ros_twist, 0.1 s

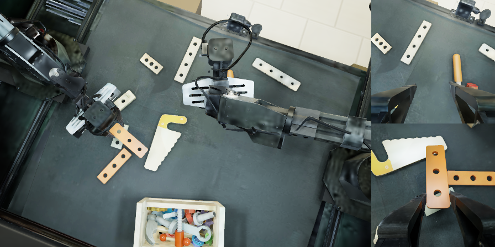R 110 -196 74, 25 62 -75, 94 -33 4, 30. L -66 4 129, -44 -20 -87, -41 91 0, 49. Camera 153 18 779, -17 -7 -98, -35 94 0

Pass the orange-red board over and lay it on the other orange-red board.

right_twist: {linear: {x: 0.039, y: -0.004, z: -0.008}, angular: {x: 0.08, y: -0.03, z: 0.15}}
right_gripper: {position: 0.015}
left_twist: {linear: {x: -0.039, y: 0.025, z: -0.001}, angular: {x: 0.01, y: 0.02, z: -0.18}}
left_gripper: {position: 0.050}
